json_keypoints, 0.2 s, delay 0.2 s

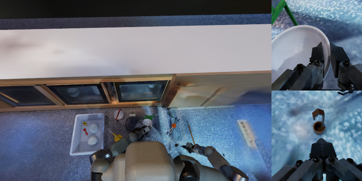R 174 -450 69, 27 50 -82, 88 -48 -1, 0. L 386 -144 80, 47 -68 -57, -87 -46 -17, 10. Camera 37 43 1508, 50 -3 -87, -5 -100 1
{"right": {"points": [142.1, -510.5, 167.1, 165.7, -445.3, 68.6, 183.2, -454.9, 68.5]}, "left": {"points": [329.5, -62.9, 147.4, 372.9, -151.1, 76.9, 399.4, -137.0, 82.2]}}

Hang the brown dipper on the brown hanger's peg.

{"right": {"points": [142.6, -509.8, 167.9, 166.1, -444.7, 69.5, 183.7, -454.3, 69.3]}, "left": {"points": [326.6, -93.4, 140.9, 376.3, -178.5, 71.6, 393.7, -169.6, 76.1]}}
